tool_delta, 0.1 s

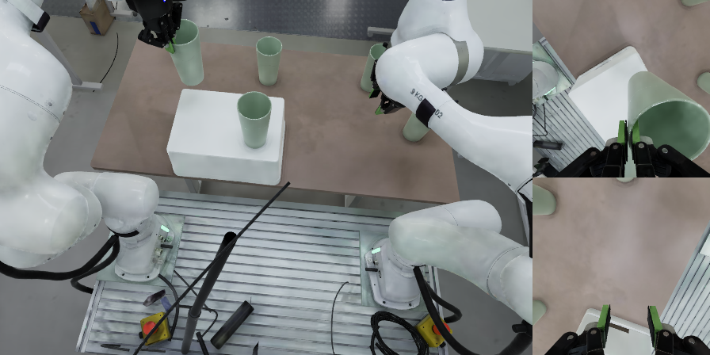R 305 700 554, -1 100 8, 22 9 -97, 43. L -220 592 632, 4 100 8, 51 -9 86, 4. Camera 974, 2 90 43, 100 -2 0

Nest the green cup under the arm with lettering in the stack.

R527501509500501506499 L480500485501499507496
